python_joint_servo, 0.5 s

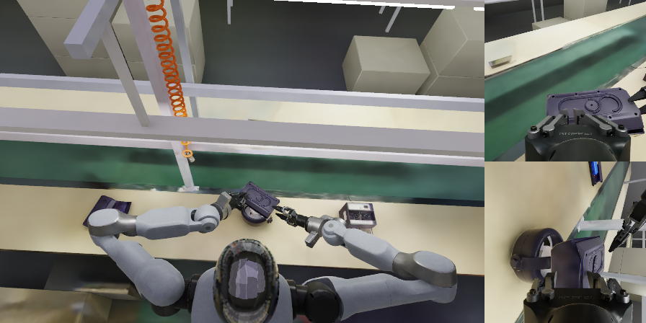R joints -131 -15 53 121 -24 8 9, 400 -139 183, 47 74 -49, 29 39 87, 51. L joints 1 -34 60 -129 -91 22 -41, 458 -4 222, 63 -51 -58, -63 -78 0, 12. Camera -87 14 1412, 52 1 -86, 5 -100 2
right.servo_j([-2.279, -0.256, 0.928, 2.111, -0.417, 0.140, 0.158])
right.gripper.move(0.051)
left.servo_j([0.016, -0.595, 1.051, -2.252, -1.584, 0.381, -0.717])
left.gripper.move(0.012)

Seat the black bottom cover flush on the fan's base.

right.servo_j([-2.307, -0.289, 0.939, 2.115, -0.391, 0.104, 0.166])
right.gripper.move(0.052)
left.servo_j([-0.002, -0.592, 1.066, -2.253, -1.587, 0.373, -0.713])
